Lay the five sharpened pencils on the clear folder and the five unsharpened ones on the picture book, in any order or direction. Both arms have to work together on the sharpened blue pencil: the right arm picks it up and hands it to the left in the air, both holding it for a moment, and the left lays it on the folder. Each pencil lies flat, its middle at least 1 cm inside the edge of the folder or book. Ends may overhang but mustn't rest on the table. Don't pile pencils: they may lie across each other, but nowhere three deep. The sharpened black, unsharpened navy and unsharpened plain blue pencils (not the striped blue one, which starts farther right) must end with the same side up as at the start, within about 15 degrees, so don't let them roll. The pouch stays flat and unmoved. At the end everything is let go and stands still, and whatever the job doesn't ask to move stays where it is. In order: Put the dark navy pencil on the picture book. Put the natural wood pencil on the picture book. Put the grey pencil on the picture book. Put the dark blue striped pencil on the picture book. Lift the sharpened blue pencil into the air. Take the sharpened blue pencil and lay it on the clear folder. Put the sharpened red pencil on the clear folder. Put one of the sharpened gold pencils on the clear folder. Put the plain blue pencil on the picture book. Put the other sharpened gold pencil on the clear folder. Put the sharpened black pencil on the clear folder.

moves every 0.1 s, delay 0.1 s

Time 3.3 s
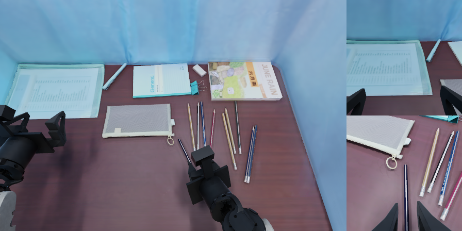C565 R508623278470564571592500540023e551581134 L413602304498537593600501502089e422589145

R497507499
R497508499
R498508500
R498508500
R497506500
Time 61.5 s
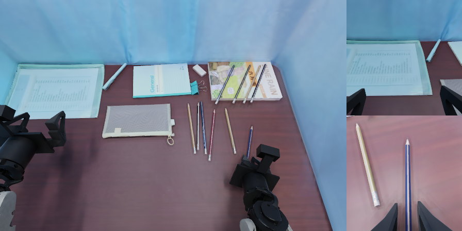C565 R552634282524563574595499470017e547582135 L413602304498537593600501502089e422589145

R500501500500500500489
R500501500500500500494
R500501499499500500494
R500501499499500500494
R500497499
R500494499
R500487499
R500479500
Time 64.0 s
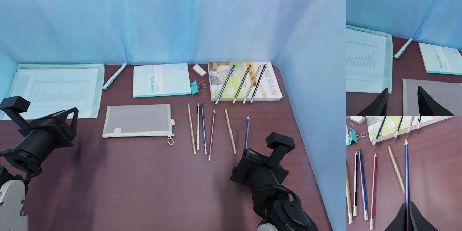C565 R541614283506565576595521475006e543582134 L431603307519542589594465497035e430591151

R465492509503497515494e495504505 L530501509496503482500e507504513
R465493509503497515494e497504506 L530500509496503481500e500505513
R464494509504496516494 L528501508496504483500
R467495509504496515494 L525502508496503483500
R466497508503497515494 L529501508496502482500e504503512
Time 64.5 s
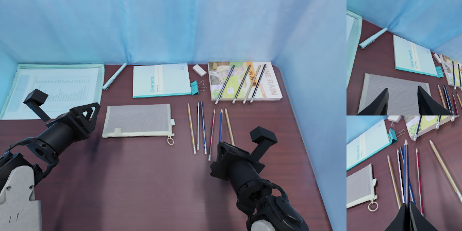C565 R525611287486561578588544482006e539584136 L444604310535540585579439496035e433593156

R464497508502496516494 L531500508496503481500e498504511
R463496509503496516494e494505508 L529501507496504483500
R466496509503497515494e497505508 L523503507496502484500
R466496508503496515494 L529501506496502482500e503502510
R467496508503496515494 L535499505496504481500e496503509
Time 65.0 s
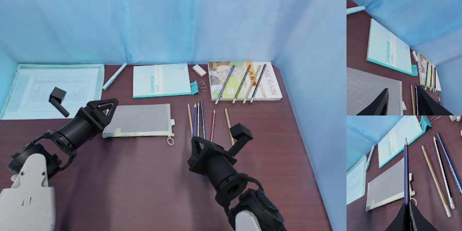C565 R508610290465551578573568489006e534586139 L458605313550532580555417498035e438594161

R466496509503497515495 L530500504497503487500
R464496509503497516494 L524502505497501491500
R467496508503497515494e496505510 L518500502498501494500e487503504
R473497507502497512494e501505510 L510498501e471504503
R479498505502497509494 L497501501e464505502
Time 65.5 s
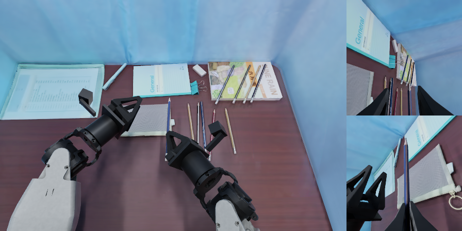C565 R491608293449536578552585495006e530588142 L474605314560524576536407501035e439595164

R489499504501499505495 L488503503501498503500
R491499504501499504494 L497500501
R489497504501499504495e505503505 L502499500e483501502
R488497503501499505495e506503506 Le478502503
R490498502501499504495 L497501500
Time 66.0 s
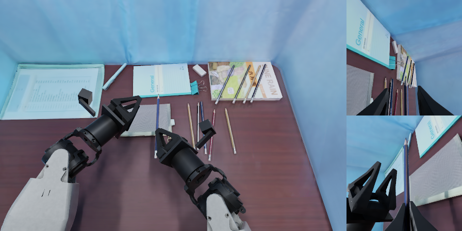C565 R484607294443529577544590498006e530589145 L473605314560524577537407500035e430596164

R493501502501499503495 L493501502
R493500503501499503495
R493498503501499503495 L504499499
R492498503501499503495e506502505 Le487501503
R494498502e506502503 Le488501503
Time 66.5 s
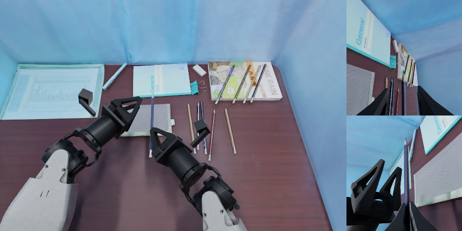C565 R481608295441526576539592499006e530589146 L472605314559524577538407500035e426596164

R497499501 L498501500
hold
hold
hold
hold
hold
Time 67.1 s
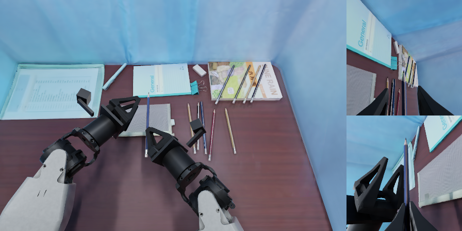C565 R479607295440525576537593499006e531590147 L471605314559525577538408500035e423596165

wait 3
L506501500
L512503500
L510502500
L508502501500501500491
L507503502500500500491
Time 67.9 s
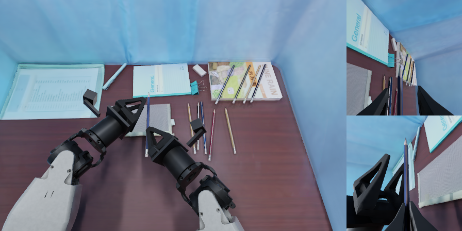C565 R479607295440525576537593500006e531590147 L475605314560524577537407500033e424596165

L507504502500500500494
L505502501e495501503
L506502501e493501503
L505502501
L504504501
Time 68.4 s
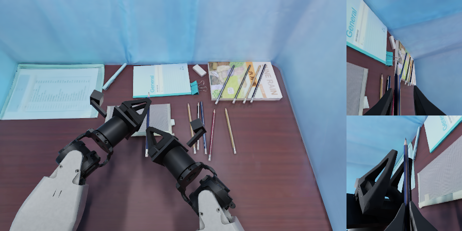C565 R479607295440525576537593500006e531590147 L479606314560524577537407500026e424596166

L505504501
L504502501500500501474
L501501501500500501474
L499500502501500501488
L500499501501500500494
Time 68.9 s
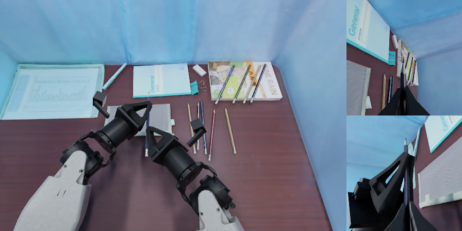C565 R479607295440524576537593500006e531590147 L480608314559525577538407501007e424596166

L500499501501500500494
L500499501500500500494
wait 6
R500500500500500500520
R500500500500500500520
R500500500500500500515
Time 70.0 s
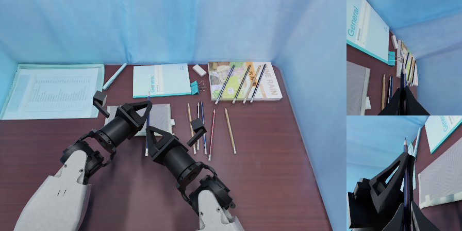C565 R480607295440524576537593500016e531590147 L480608314559525577538407501007e424596166

hold
hold
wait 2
R508496500
R517493500
R526493502500501496500 L490501501
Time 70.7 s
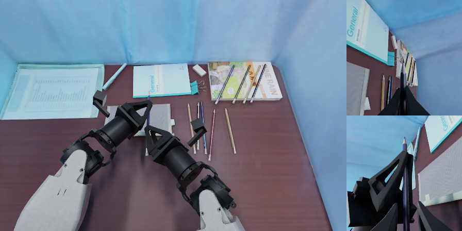C565 R481606296439524576537593500024e532590147 L480608314559525577538407500007e424597166

R528495502500502492500 L479501502500499502494
R525499502499502487500 L469502505499498506494
R524502503499502483500 L464502507498497510494
R524503505499502482500 L464501509498497511494
R525503506499502482500 L466501509498497511494
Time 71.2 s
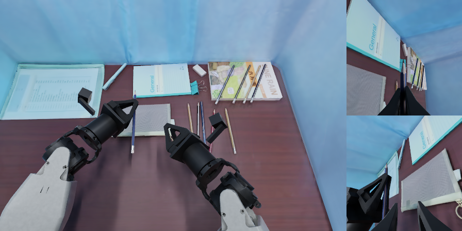C565 R494607297448537577555584496024e538590147 L468609316554532578546411505007e420597167

R525502508500503482500 L466501512498496511494
R524501508500502482500 L465500513498496511494
R524503507499502482500 L466500513498497511494
R524503508499502482500 L466500513498497511494
R523503508499503482500 L465500514498497512494
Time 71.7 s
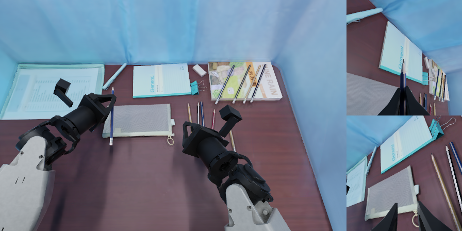C565 R509611300470555578581558490024e545591152 L449611322540546579562423513006e414597172

R521503507499502482500 L465500514498497512494
R520504507499502482500 L466500514498497511494
R522506508499502482500 L465501514498496511494
R521509508499502482500e520501513 L465502513498496511494
R520513507499502482500e520500513 L465502513498497511494
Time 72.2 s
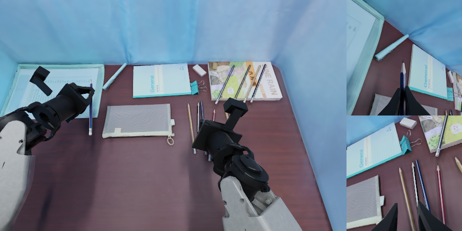C565 R518613303491563577594532485024e549592156 L434611328527555579574435520006e408597178

R519516506499502481500 L464502513498497512494
R518517506499503481500 L463502514498496512494
R510522504499501486500 L463501514498496512494
R506526504499501491500 L464501514497496511494e478496517
R506525502500501495500 L464501514497496511494e476495517
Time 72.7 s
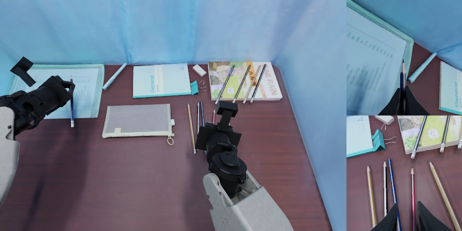C565 R526623305512565575598503482024e555592161 L417613333510562578583452528006e401597184

R502521501 L463500514498497512494
R500511501e491501497 L464500514498497512494
R500503501e489502497 L464501513498496511494
R498500500 L465502513498496511494
R498500499 L464501513497496512494
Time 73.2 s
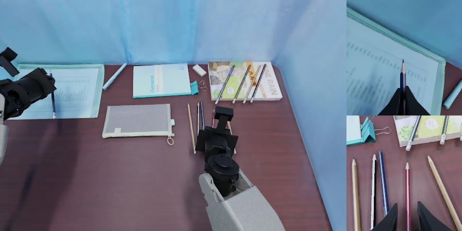C565 R527630306515564576598500481024e554593162 L399614340492565575588469535006e393594192

L464503514497497512494
L465503514498497511494
L466509513498496511494
L468514512497496511494
L475522510497496511494
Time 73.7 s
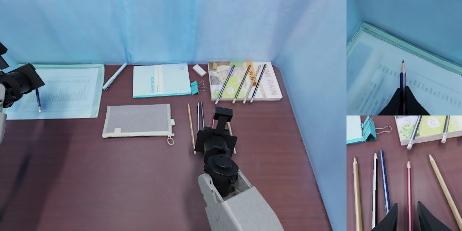C565 R527630305514564575598500481024e553593161 L382618345475566571590489542006e387592199

L480527508498496511494
Re494501498 L489528504499498506494
Re493501498 L495526501e509503501
L497515501e510504500
L498507500
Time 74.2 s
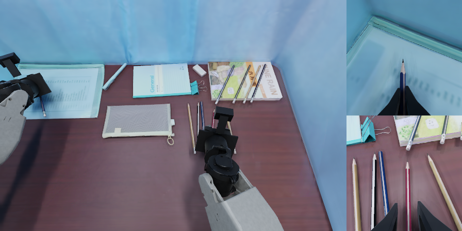C565 R527630305515564576598500481024e552593161 L374631347464565568589501546006e386592202

L503503500500500500519
L502501500500500500519
L501500500500500500515
hold
hold
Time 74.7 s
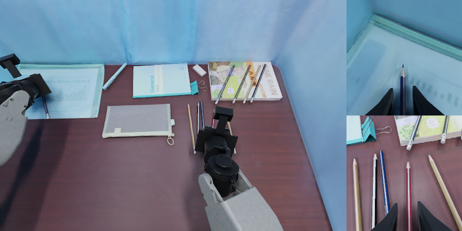C565 R527630305514564576598500481024e552593161 L374631348464565568589501546023e388592203

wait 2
L500496500
L500492500
L500483501
L500479500
L499483501e506502500
L499487500e507502499
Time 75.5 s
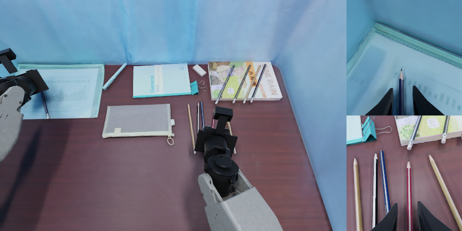C565 R527630305514564576598500481024e552593161 L375625348464564568589501546023e388592203

L502490499
L502491499
L501490500
L500492500
L499492500
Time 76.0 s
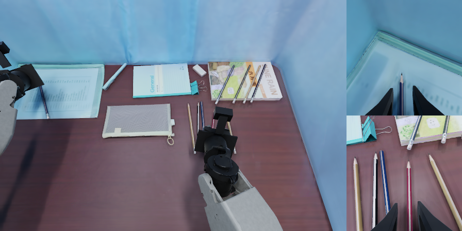C565 R527630305514564576598500481024e552593161 L375620348464564568589501546023e390593203

L499492500
L500493500
L500496500
hold
hold
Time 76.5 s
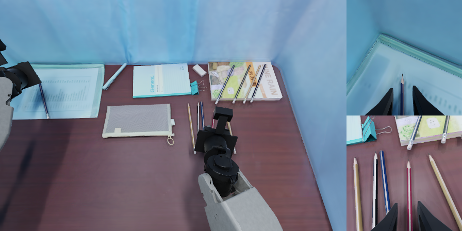C565 R527630305514564576598500481024e552593161 L375618348464564568589501546023e390593203

hold
R501503500
R502505499
R502508499
R502511500
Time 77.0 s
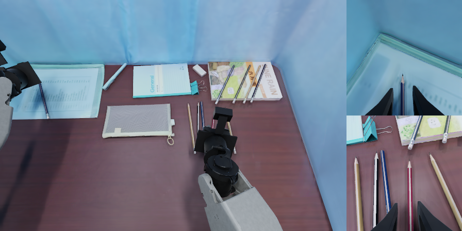C565 R527630305514564576598500482024e552593161 L375618348464565568589501546023e390593203

R502510500
R502507500
R501503501500500500476
R501502501500500500476
R501501501500500500489
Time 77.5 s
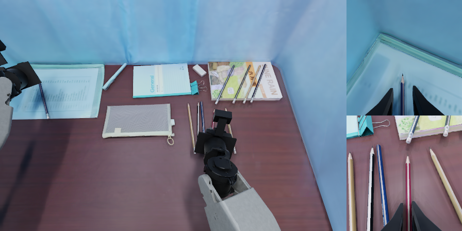C565 R527634305514564575598500481008e552593161 L375618348464565568589501546023e390593203

R501501500500500500495
R501501500500500499495
R501501500500500499495
R502497501
R501494500
R500486500
R500480500
R499484501
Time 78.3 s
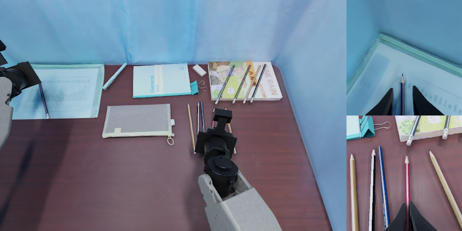C565 R527631305514564575598500482005e552593161 L375618348464565568589501546023e390593203

R501493501
hold
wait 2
R498489500 L502499490501501500500
R496479501 L504499480502502500500
R486474506501497501495 L506500469502504501500
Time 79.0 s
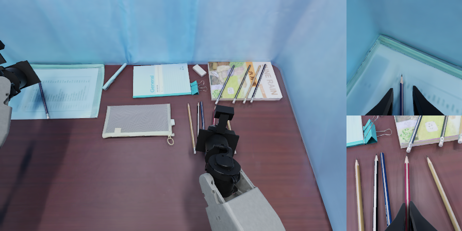C565 R527626305515564575598499482005e551593161 L376616347465563569589500545023e389593201

R476475510501495501495 L507506462501505501500
R469482514501494501495 L506505460501504502540
R464486515501494501495 L505502461502504502540
R464493515501494500495 L506500463503505502540
R466497515500494500495 L505501462502505502522
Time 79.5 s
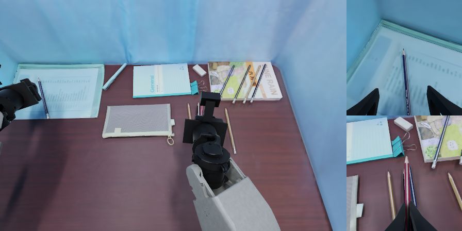C565 R515618310508564576600500490005e548595167 L380616330470561574592499538063e385592182

R466499515500494500495 L505502461502504502511e493491457
R466497515501494500495 L506502462502504501500e495490457
R464498515501494500495 L507502462502504501500
R464498515500494500495 L508503461502505501500
R464498515500494500495 L507502462502505502500
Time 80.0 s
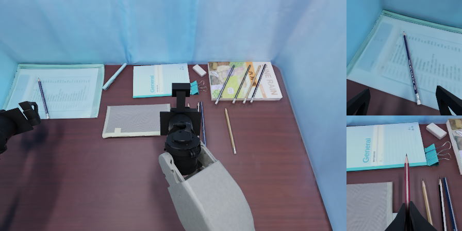C565 R498618316500564577600499500005e544597177 L384616313475557578595498532079e381586163

R464497516501494501495 L505501462501505502500
R464498515501494501495 L507501462502505502500
R465498515500494500495e494502527 L507500462502505502500
R464498515500494500495e495501529 L508502461501505501500
R465497516501494500495 L508501462502505501500e498476462
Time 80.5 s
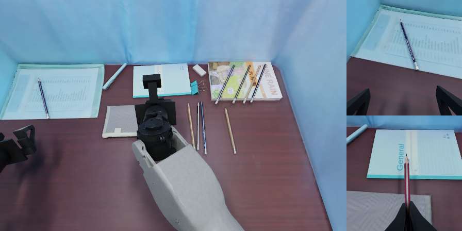C565 R480618322491564576599500511005e539599188 L388615295480553582597499524079e377577144

R467497516501494500495 L507500462502505502500e499475462
R465498515500494500495 L508502461501504501500
R463497515501494500495 L506503475
R463496515501494500495 L502503489
R463497515501494500495e492497530
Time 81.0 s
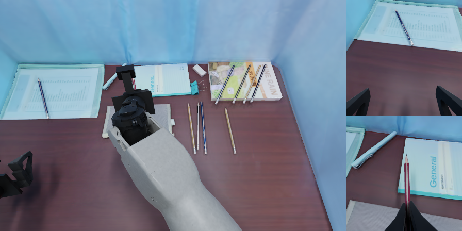C565 R464618328484564575598500521005e534598200 L391616279485552584598500518079e376567129

R464497515501494500495e494496532 L499498503
R466496516501494500495 L500498502
R467496517501494500495 L500498502
R464497516500494501495
R462496515500494501495
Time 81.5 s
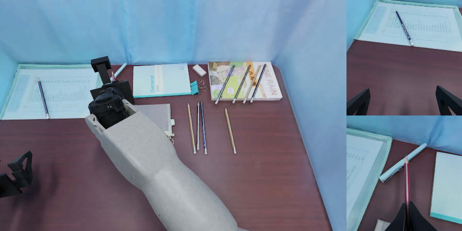C565 R447619335477565573595499531005e529596213 L391616279485551584598500518079e376567129

R462496514501494501495e488491531
R462496514501494500495e490490532
R465496516501494500495
R467497518501494500495
R464500516501494500495 Le505502498
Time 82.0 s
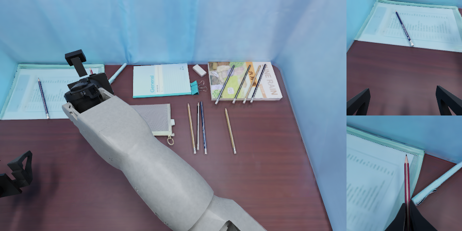C565 R430619341469565570591500541005e523592226 L391615280485551585598500518079e376567129

R464505513501494500495 Le505502498
R476503508501496501495e495490521
R485508505500497500495e501491519 L501502499
R491512508501497499495
R494516509501497499495
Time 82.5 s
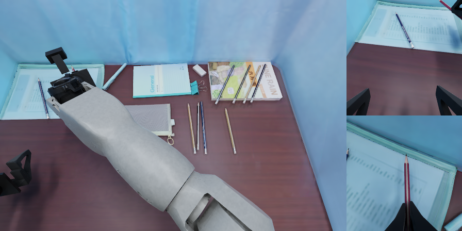C565 R416622344462564567587501549005e517588236 L391615280485550585598500518079e376567129

R493511505
R494508501
R494507500e501497506
R496507500e503497507
R499506502
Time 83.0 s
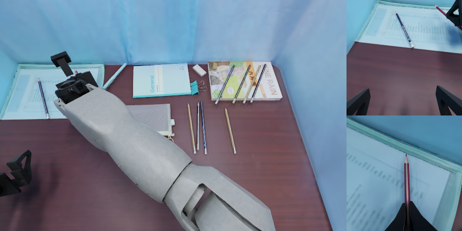C565 R414628346461564566586500551005e517586239 L391615280485551585598500518079e377567129

R503507503
R503509502
R501507501
R501505501 Le506502498
R499502501500499500520 Le506502498
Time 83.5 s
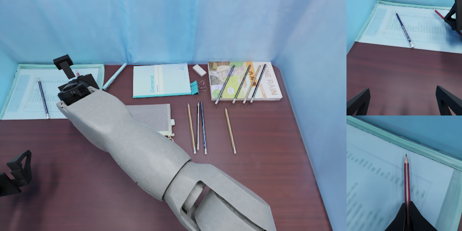C565 R414631347462564566587500550005e517586240 L391615280485551585598500517079e377567129

R499500500500499500520e503498504
R499499500501500500516
hold
hold
hold
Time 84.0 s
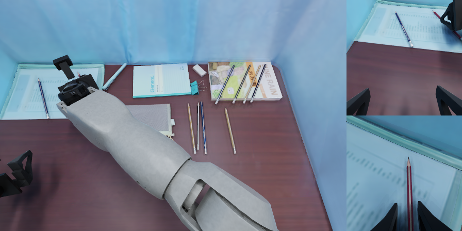C565 R414631347461564566586500550024e517585241 L391615280485551585598500518079e378568129

hold
hold
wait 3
R501490500
R503480500
R513476495502501501500
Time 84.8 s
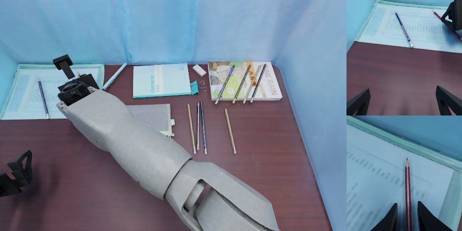C565 R414629346462564567586499550024e519586240 L391615280485551585598500518079e378568129

R524479492503503503500
R535491489504505503496
R540504486503505501500
R539506485503505501500
R537502486504504502500
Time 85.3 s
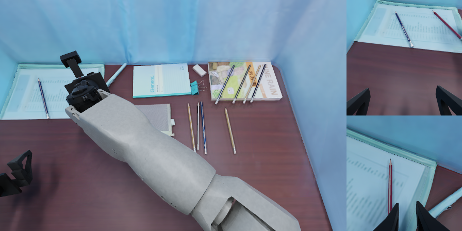C565 R427622343464558573589500545021e530589234 L391615280485551585598500518079e378568129

R536500487504505502500
R538502487503505502500
R537503486503505501500
R537503486503504501500
R537502487502504501500
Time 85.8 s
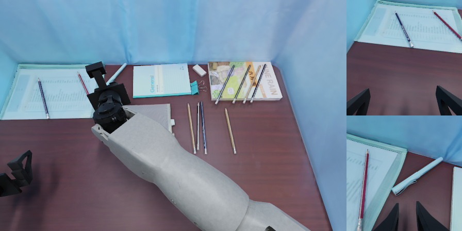C565 R444621337468552579593500538021e544593223 L391615280485551585598500518079e378568129

R538502487501505500500e521504473
R538502487501505500500e519504472
R535503485500504500500
R534504484499504500500
R536503486499505500500
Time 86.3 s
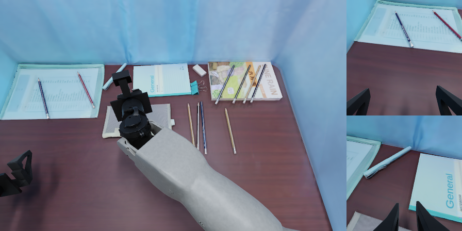C565 R461621331474550583595499530021e555594212 L391615280485551585598500518079e378568129

R537502487498505500500
R536502486498504500500
R536502485497504499500
R536503485497505499500e514498475
R536502486496505499500e512498474
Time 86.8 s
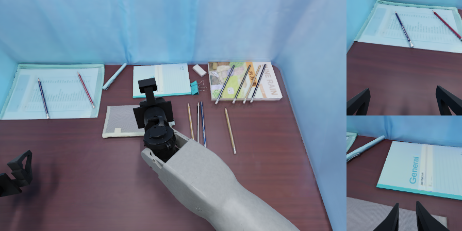C565 R479621326481552583597500522021e565593202 L391615280485551585598500518079e378568129

R534503484495504499500
R533503484495504499500
R535503484495504499500
R537504486494504499500
R532504487495504499500e506498476
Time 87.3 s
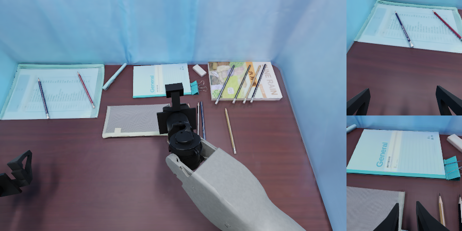C565 R498622319489559580599500514021e572591192 L391615280485551585598500518079e378568129

R521504490497503499500e498501480
R512508490497502500500
R506512489496500501500
R510509493497501501500
R511508495
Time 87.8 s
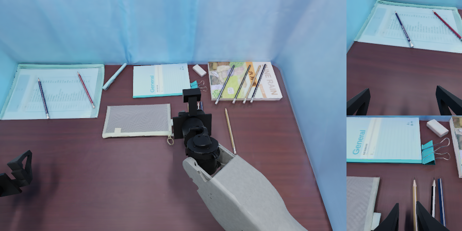C565 R507624316493562578600499509021e574590186 L391615280485551585598500518079e378568129

R509505497
R503506498e494502494
R501508499e491503494
R499510499
R497510498
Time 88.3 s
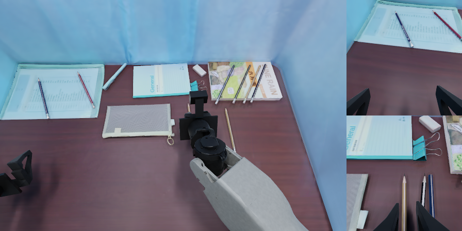C565 R511626316494563578600499509021e574590183 L391615280485551585598500518079e378568129

R498509498
R499506499
R498504499
R498503499
R498502499
